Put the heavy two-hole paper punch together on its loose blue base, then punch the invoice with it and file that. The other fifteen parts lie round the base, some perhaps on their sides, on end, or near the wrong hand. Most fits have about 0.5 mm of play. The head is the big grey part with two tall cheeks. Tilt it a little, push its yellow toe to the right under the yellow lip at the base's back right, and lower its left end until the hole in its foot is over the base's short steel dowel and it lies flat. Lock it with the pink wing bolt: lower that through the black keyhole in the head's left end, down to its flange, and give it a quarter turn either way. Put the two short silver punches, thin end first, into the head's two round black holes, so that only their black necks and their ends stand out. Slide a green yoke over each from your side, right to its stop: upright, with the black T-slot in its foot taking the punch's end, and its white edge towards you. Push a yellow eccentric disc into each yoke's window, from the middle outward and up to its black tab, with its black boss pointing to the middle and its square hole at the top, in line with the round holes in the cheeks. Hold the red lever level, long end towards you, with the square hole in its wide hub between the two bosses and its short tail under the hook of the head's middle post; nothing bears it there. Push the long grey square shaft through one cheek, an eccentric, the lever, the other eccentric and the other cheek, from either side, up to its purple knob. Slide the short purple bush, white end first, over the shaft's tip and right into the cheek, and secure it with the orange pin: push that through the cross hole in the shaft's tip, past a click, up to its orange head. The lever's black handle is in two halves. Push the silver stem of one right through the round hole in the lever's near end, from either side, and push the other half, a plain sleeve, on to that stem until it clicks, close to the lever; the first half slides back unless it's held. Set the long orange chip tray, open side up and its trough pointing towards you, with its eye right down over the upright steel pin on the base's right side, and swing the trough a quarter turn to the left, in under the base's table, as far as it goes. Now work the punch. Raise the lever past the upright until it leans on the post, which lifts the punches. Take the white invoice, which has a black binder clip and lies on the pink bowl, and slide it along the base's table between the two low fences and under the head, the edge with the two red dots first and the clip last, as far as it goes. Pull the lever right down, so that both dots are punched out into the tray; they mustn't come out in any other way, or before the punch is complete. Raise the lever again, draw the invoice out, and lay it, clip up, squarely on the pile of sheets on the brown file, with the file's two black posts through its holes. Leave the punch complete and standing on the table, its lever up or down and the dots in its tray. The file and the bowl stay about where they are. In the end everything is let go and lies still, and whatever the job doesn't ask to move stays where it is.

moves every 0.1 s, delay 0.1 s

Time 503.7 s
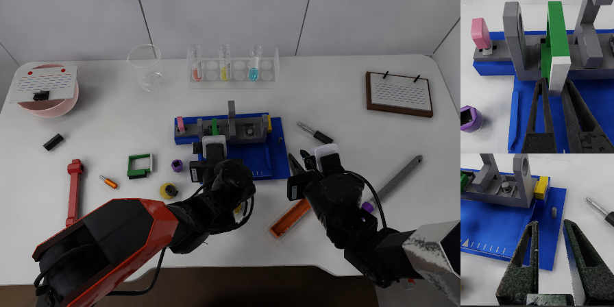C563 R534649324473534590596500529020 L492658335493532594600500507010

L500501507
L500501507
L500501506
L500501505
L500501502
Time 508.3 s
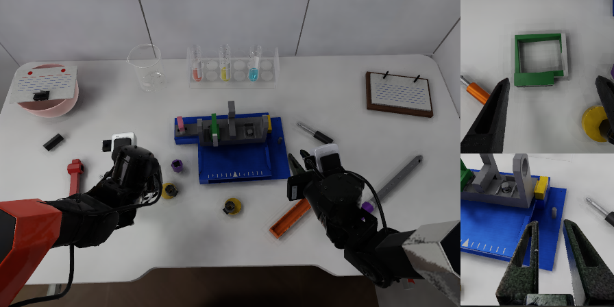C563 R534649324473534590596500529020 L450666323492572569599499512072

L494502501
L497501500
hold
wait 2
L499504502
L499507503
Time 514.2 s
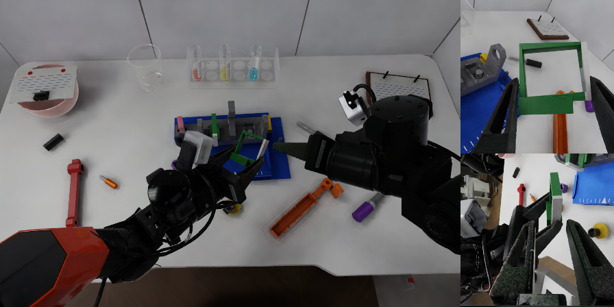C563 R520617310428550548564575518025 L510629314571509570566458438056

L503496498
L502496498
L502496498
L502496498
L502496499
L501496499
L500498499
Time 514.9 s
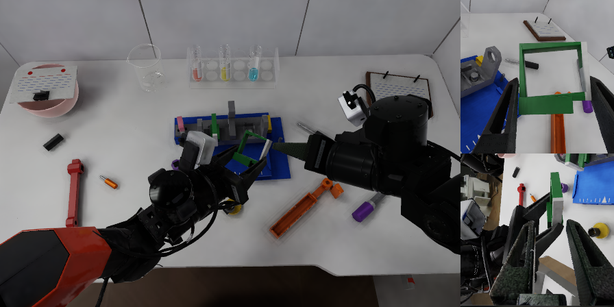C563 R520617310428550548564575518025 L511628314572508569566458437056

hold
hold
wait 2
R498504502500501499500
R497508505
R494510507
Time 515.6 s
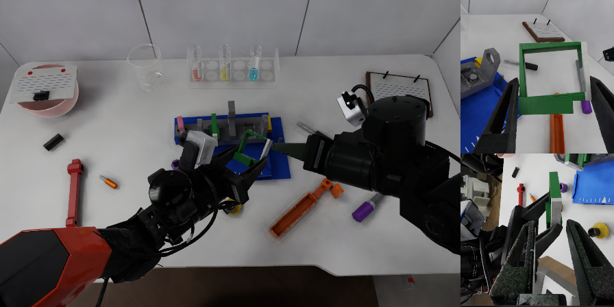C563 R519617310428550548564575518025 L511628314572508569565458437056

R494511507
R494510505499501499500
R496508504
R495505504
R495504505
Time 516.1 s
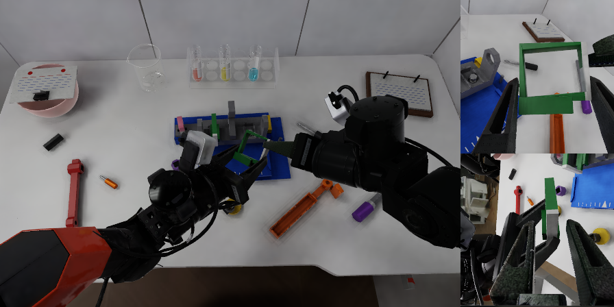C563 R516621313429551548565574517025 L511628314572508569565458437056

R495504504
R496502504
R497502503
R498501502501500500475
R500500501501500500475
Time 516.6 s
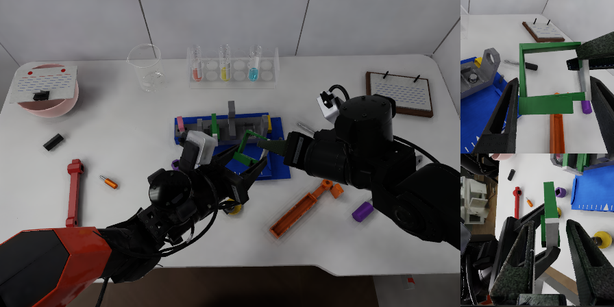C563 R514622314429551548565574517013 L511628314572508569565458437056

R500500501501500499487
R500499501501500500492
R500500500500500500492
R500500500500500500492
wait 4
L500500500500500500514
L500500500500500500512
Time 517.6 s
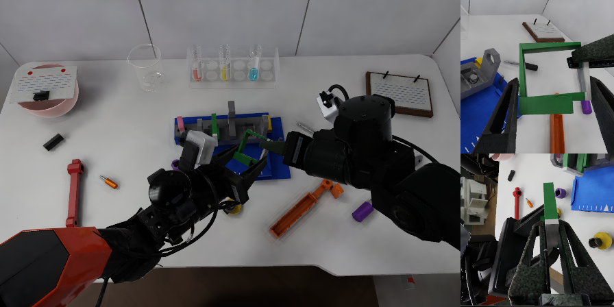C563 R514622314429551548565574517009 L511628314572508569565458437058

L499500501500500500508
hold
hold
hold
L496500497
R500500500 L493499494
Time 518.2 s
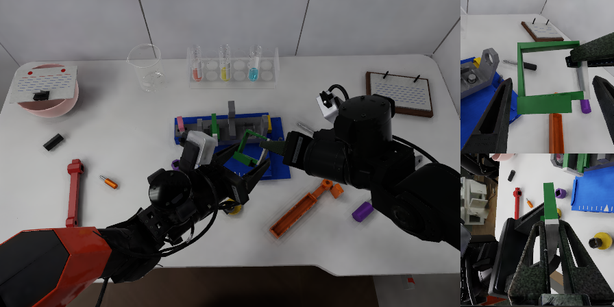C563 R514622314429551548565574517009 L511628314572508569565458437067

R500502501502501498492 L488497489
R501505501505503495492 L484494486
R500511503509505492492 L476495492501499501500
R499516503510506490492 L469496500502497504500
R497516502509505490492 L464497512503495506500
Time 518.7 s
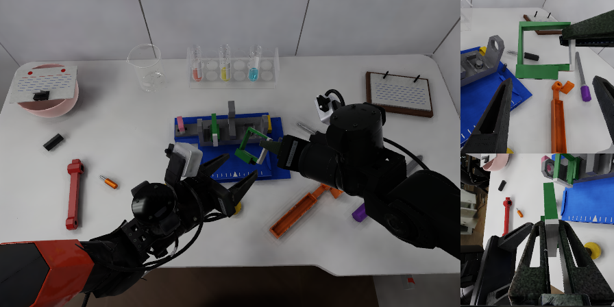C563 R515625317438551560573566519009 L503629309572511569567461437067

R497514501508504491492 L462499519503494507500
R498512501507503492492 L463500521502494506500
R499512501507504492492 L464504522502494507500
R499513502508505492492 L464506524502493509500
R498513501507504492492 L467508523502493508500
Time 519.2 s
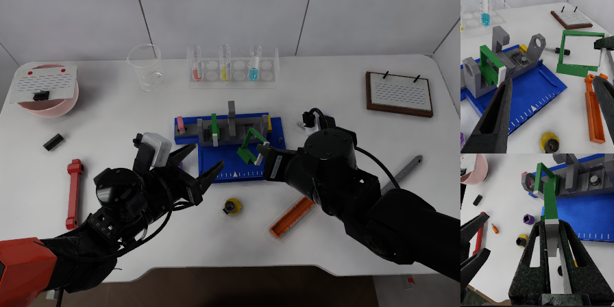C563 R514631318451549572583552521009 L487632317565518574576474440067

R498514501507503492492 L472513524501493509500
R498513503509504492492 L475519526501493511500
R499513502507504492492 L480521524500494510500
R498514501507504492492 L487527524499494510500
R499512503508505491492 L493532524498494512500
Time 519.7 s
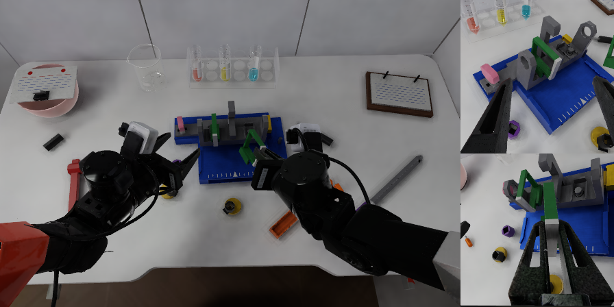C563 R514636320464543583590537520009 L477638326554526580584489447067

R498513501506504492492 L497532520498495511500
R498515502508504491492 L500529516498496509500
R499515503511506490492 L502528514498497508500
R499520503510507489492 L503518509498498505500
R498521503510506488492 L502510504
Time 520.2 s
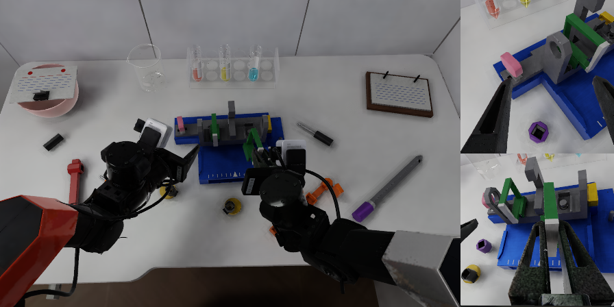C563 R514642322479532593597520515009 L476650333544535583588500453067

R498519504511506488492 L502503501
R498518503510506489492
R499514501505504493492
R499510504503502496492
R500504507503502497492
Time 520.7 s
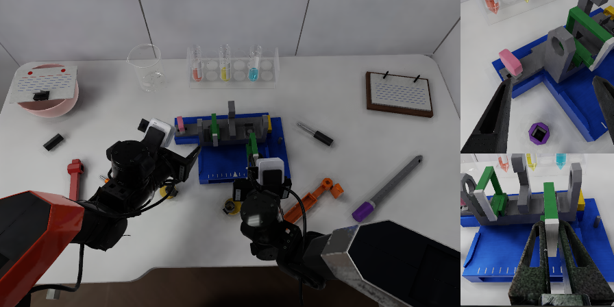C563 R513648324491520597600504509009 L476650333544536582588500453067

R501504508503502497492
R501504507503502497492
R501501508
R501501509
R501500508
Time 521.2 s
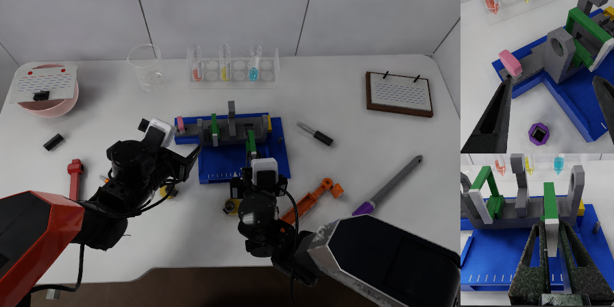C563 R512650327494517598600500507009 L476650333544536582588500453067

R501499505
R501499502
R501499502
R501500502
R501499502
hold
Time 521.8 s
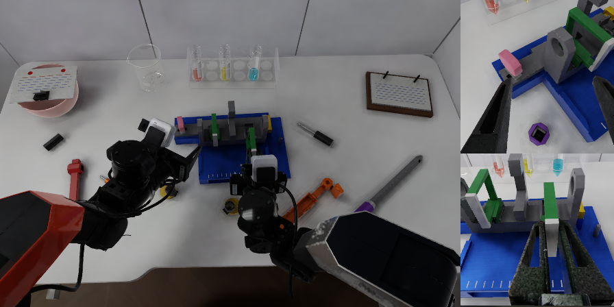C563 R513650328494517598600500506009 L476650333544536582588500453067

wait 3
R501501500
R501502500
R501502503
R501502505
R501503506
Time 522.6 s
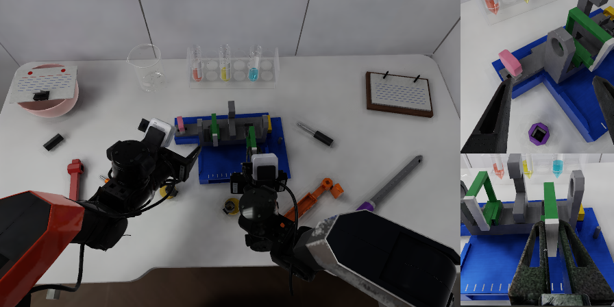C563 R513650329494517598600500506009 L476650333544536582588500453067

R500503506
R500504506
R500503506
R500502506
R500502507
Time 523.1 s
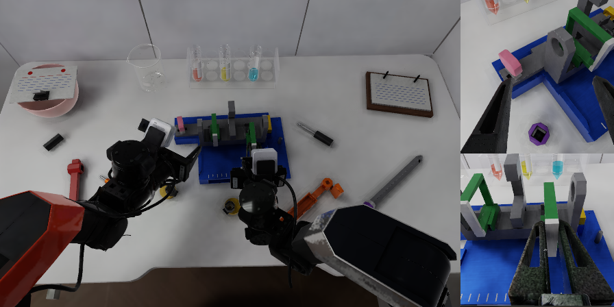C563 R513651332494516598600500506009 L476650333544536582588500453067

R500501507
R500501507
R500501507
R500501507
R500501508
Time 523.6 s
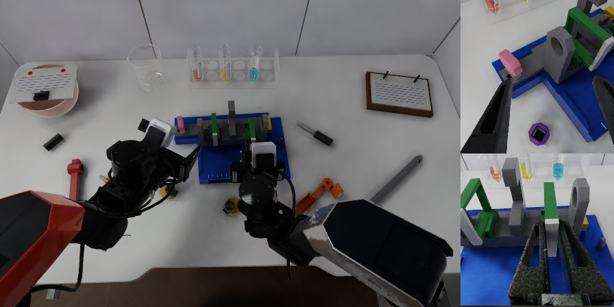C563 R512651335494516598600500506009 L476650333544536582588500453067

R500501508
R500501507
R500501507
R500501506
R500501505
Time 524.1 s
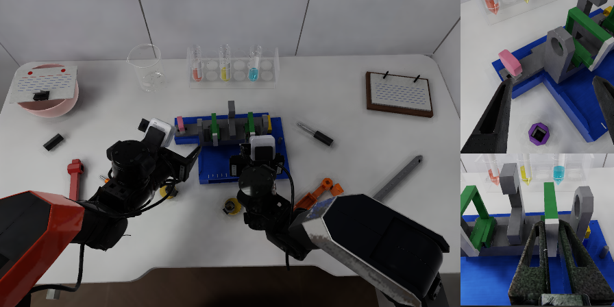C563 R512651338494516598600500506009 L476650333544536582588500453067

R500501502
hold
R500500500
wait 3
R500500500500500500514
R500500500500500500510
R500500500500500500507
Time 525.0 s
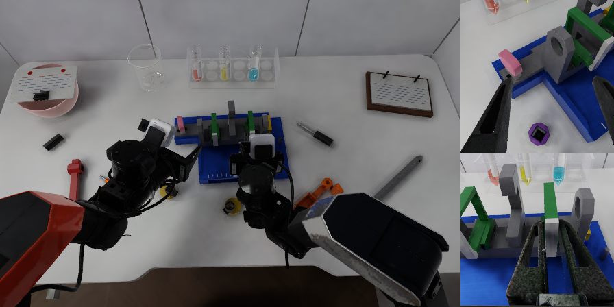C563 R512651339494517598600500506019 L476650333544536582588500453067

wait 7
R500499495
R500498491
R500497484
R499494478
R494498471499500502518
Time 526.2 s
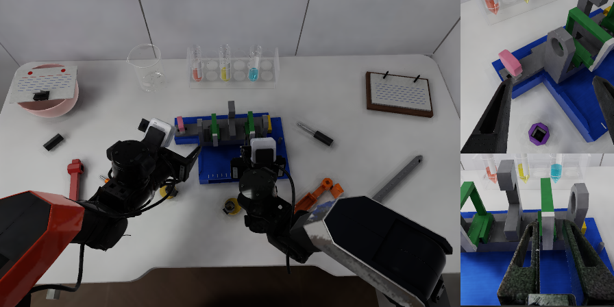C563 R513650334495517598600499505019 L476650333544536582588500453067

R491503467497502502518
R486510464496502501510
R483512464496502501500
R484512469496502500500
R484512470498502499500
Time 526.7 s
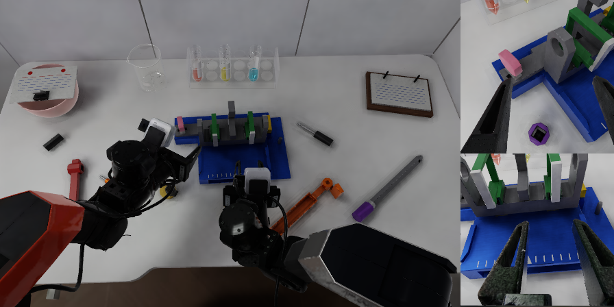C563 R509655319500523597600501499036 L476650333544536582588500453067

R483512468500502500500
R483513469500501499500
R484512472500501499500
R487509476502501499500
R488508479
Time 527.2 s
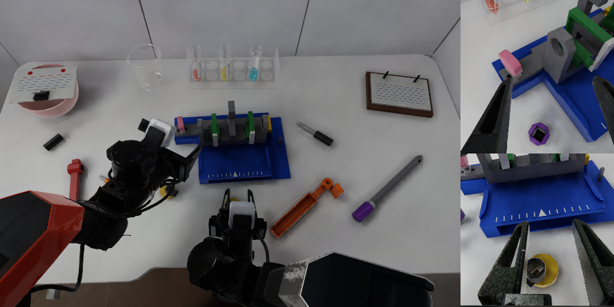C563 R504659306505522597600501494036 L476650333544536582588500453067

R490509482501500499500
R492506486
R494503491
R495502493502499500500
R496502493
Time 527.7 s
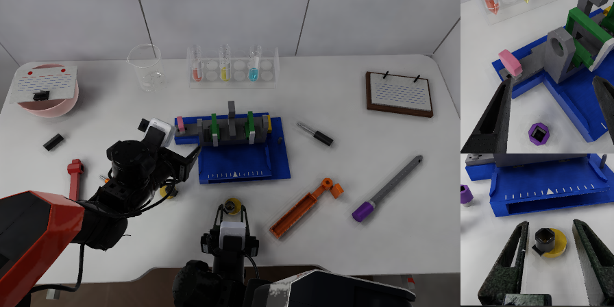C563 R501661300506520598600502494036 L476650333544536582588500453067

R496505491
R496505491501500499500
R496504491
R495504491
R496502494
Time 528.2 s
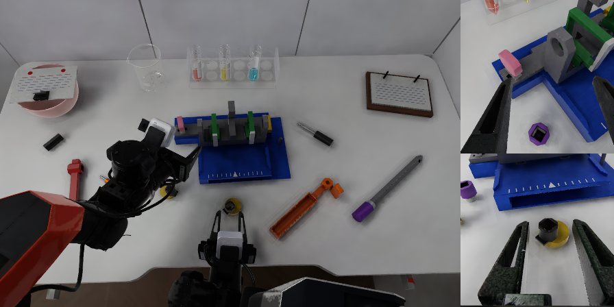C563 R500663297506519598600501493036 L476650333544536582588500453067

R497501497
hold
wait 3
R500503502
R501506506500501500500
R503511510500502499500
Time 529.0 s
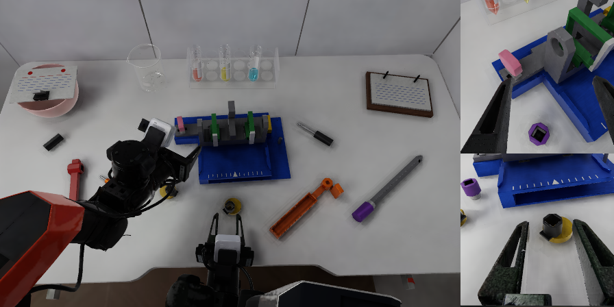C563 R499664297506518598600502494036 L476650333544536582588500453067

R504512512500503499500
R503511511
R502507508
R501505506501501500500
R502505506
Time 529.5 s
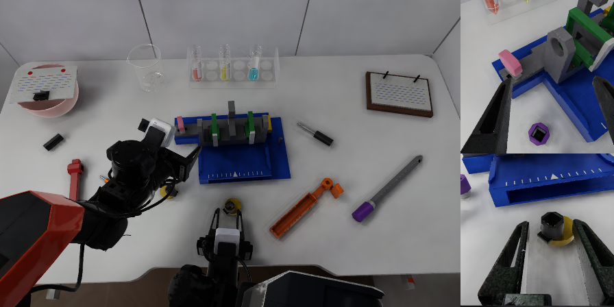C563 R499668301508517598600502491036 L476650333544536582588500453067

R503508506
R504507506499501498500
R503506506
R502504505
R501502504500500500474
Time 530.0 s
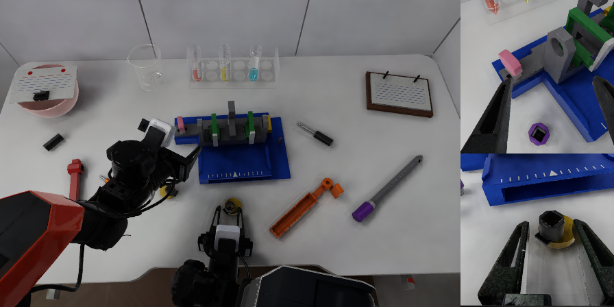C563 R500670303510517598600501490036 L476650333544536582588500453067

R501501502500500500474
R502501501500501500485
R502501501500501499490
R501501501499500499490
R501502501499500499490
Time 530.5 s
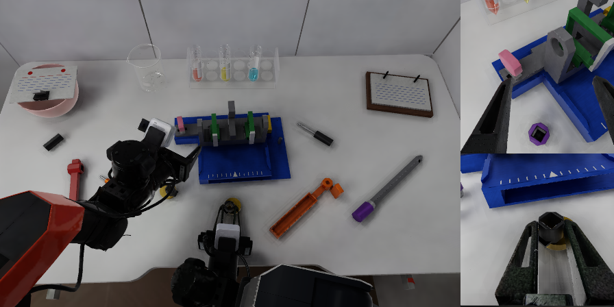C563 R500670303510517598599501490020 L476650333544536582588500453067

hold
hold
hold
hold
R500493500500500501490
R499485500
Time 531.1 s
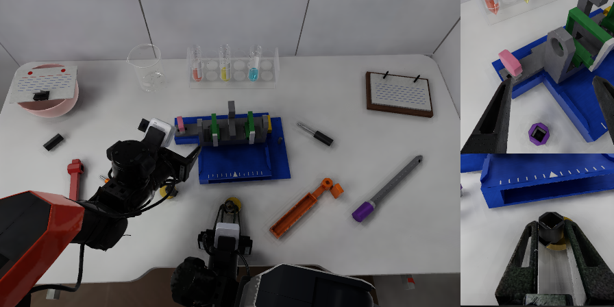C563 R500670304510518598599501490020 L476650333544536582588500453067

R499478503499502506490
R499473506499503512490
R499473510497505515490
R500477512496506517490
R499479513496506517490
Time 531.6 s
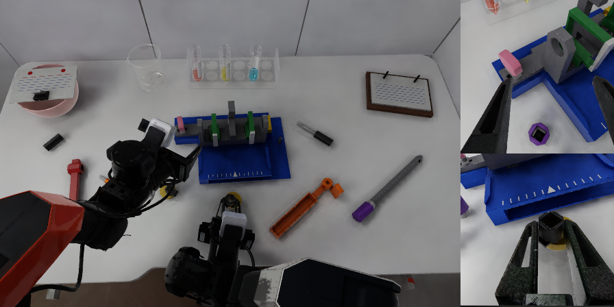C563 R501664306512527596597516484020 L476650333544536582588500453067

R499479513496506518490
R499480512496506518490
R500479513496506518490
R500480513496505518490
R500480513496506518490
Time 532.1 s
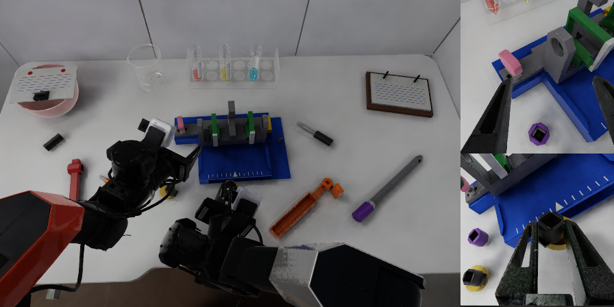C563 R501658312510541590587540471020 L476650333544536582588500453067

R500482513496506519490
R500482513496506518490
R501482513496506518490
R500482513496506518490
R500483513497506518490
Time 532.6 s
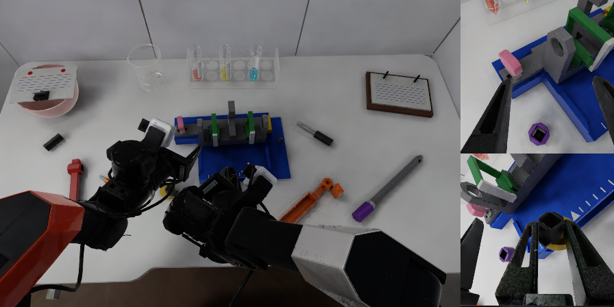C563 R501654318505555584568560457020 L476650333544536582588500453067

R500484514497506518490
R501486513496506518490
R501485514496506518490
R501485514496506518490
R501486514497506518490
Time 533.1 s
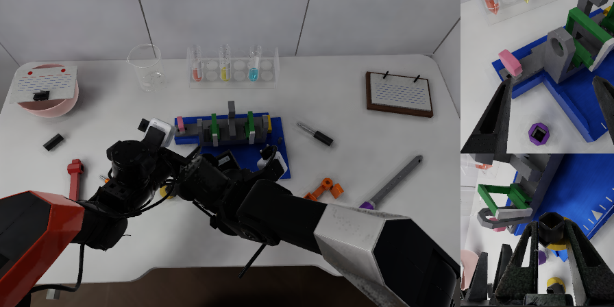C563 R500651323495564576543570444020 L476650333544536582588500453067

R501487514497506518490
R501487514497506518490
R500486514497506518490
R500486514497506518490
R500490515497505515490
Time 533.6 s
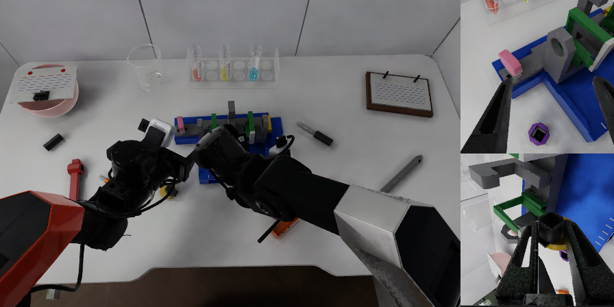C563 R500649329482570570516572432020 L476650333544536582588500453067

R501492517498504513490
R500496519500502507490
R500500519
R498502514
R498500511
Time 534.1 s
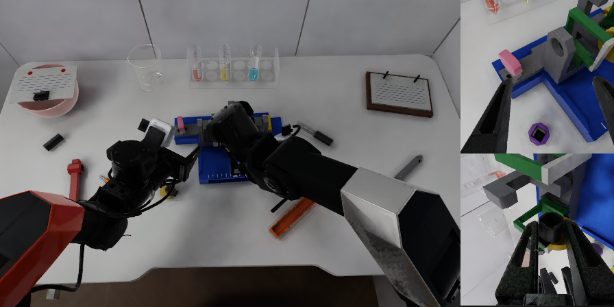C563 R500649336477570568505571429020 L476650333544536582588500453067

R498497510
R498497511
R498498510
R498498508
R498497507
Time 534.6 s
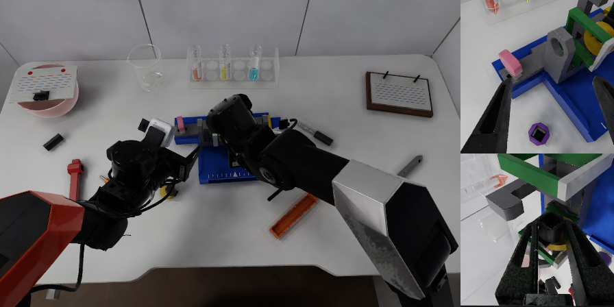C563 R500651340477570568505571429020 L476650333544536582588500453067

R498496508
R498495507
R499495504
R499495502
R499495501
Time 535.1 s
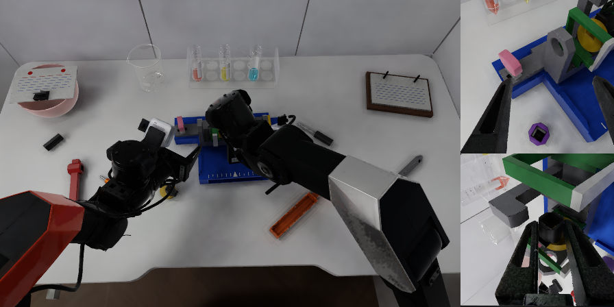C563 R500651342477570568505571429020 L476650333544536582588500453067

R499495501
R499495501
R499496501
R499496501
R499498500
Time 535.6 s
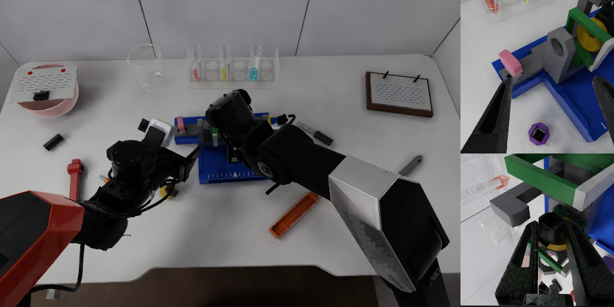C563 R499651342477569568506571430020 L476650333544536582588500453067

hold
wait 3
R500499499501500501490
R499498498502500501490
R498500497
R495502498501500501490
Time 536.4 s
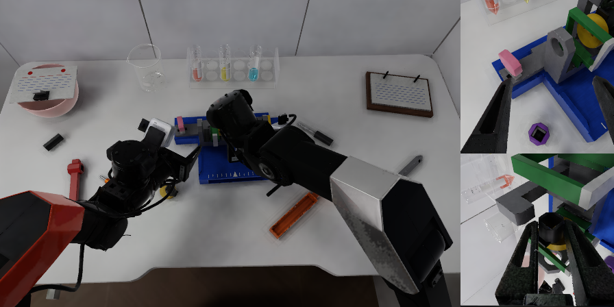C563 R499650343477567570504573432020 L476650333544536582588500453067

R494503499
R494503499
R493503500
R493504500
R494504500
